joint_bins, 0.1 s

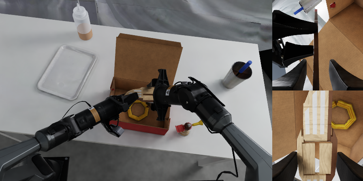R joints 28 91 -67 14 43 109, 291 -27 194, 30 44 -84, -91 -12 -39, 53. L joints -40 74 -27 20 -30 107, 267 37 207, 66 -72 -22, 29 52 -81, 33. Camera -2 14 851, 42 2 -91, 14 -99 5

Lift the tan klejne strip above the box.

128 128 128 128 128 128 109 128 129 128 128 127 128 81
